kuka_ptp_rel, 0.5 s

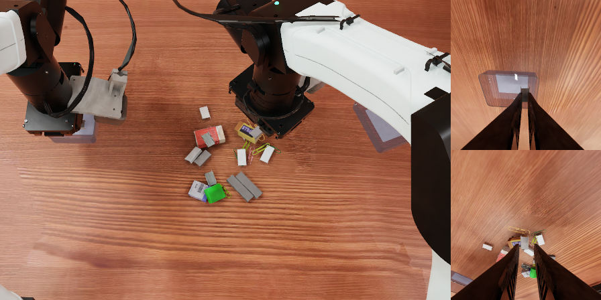R joints 33 116 86 -58 0 78, 323 -44 56, 2 2 -100, -72 -69 -3, 25. L joints -1 105 66 -49 1 88, 325 246 43, 4 0 -100, -100 -2 -4, 12. Camera 12 15 701, 38 0 -92, 2 -100 1

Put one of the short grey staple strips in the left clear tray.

R: PTP_REL {A1 0.00, A2 0.00, A3 -0.01, A4 0.03, A5 -0.08, A6 0.00}
R: GRIP(23.5)
L: PTP_REL {A1 -0.17, A2 0.06, A3 0.08, A4 -0.11, A5 -0.04, A6 -0.32}
L: GRIP(4.3)
